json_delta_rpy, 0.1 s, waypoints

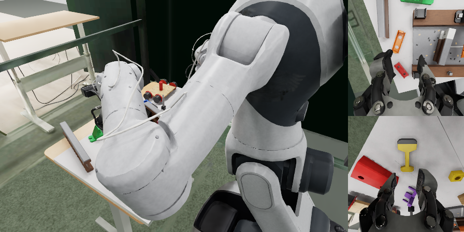R 347 -306 28, 0 0 -100, -72 70 -1, 40. L 392 286 216, 48 -13 -87, -26 -97 0, 45. Camera -114 660 698, 44 -67 -60, -83 -55 0

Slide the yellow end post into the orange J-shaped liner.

{"right": {"position": {"x": -2.0, "y": -1.8, "z": -4.9}, "rotation": {"roll": -0.1, "pitch": 0.3, "yaw": 0.0}}, "left": {"position": {"x": 0.0, "y": 0.0, "z": 0.1}, "rotation": {"roll": 0.1, "pitch": -0.1, "yaw": 0.1}}}
